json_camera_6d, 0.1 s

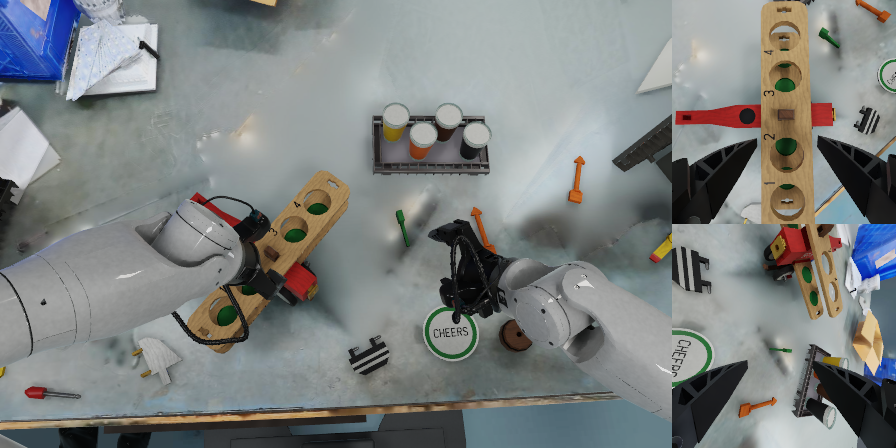R 179 56 897, -41 -15 90, -30 -91 -29, 82. L -130 68 888, 15 14 98, 79 58 -21, 84. Camera 1026, 0 -34 -94
{"right": {"position": [0.179, 0.056, 0.897], "rotation": [-0.860, 0.393, -0.325, -0.303, -0.907, -0.293], "gripper": 0.082}, "left": {"position": [-0.130, 0.068, 0.888], "rotation": [0.595, -0.803, 0.021, 0.788, 0.579, -0.208], "gripper": 0.084}}

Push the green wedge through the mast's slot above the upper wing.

{"right": {"position": [0.164, 0.052, 0.911], "rotation": [-0.832, 0.440, -0.339, -0.337, -0.885, -0.322], "gripper": 0.082}, "left": {"position": [-0.130, 0.068, 0.888], "rotation": [0.595, -0.803, 0.022, 0.788, 0.579, -0.209], "gripper": 0.086}}
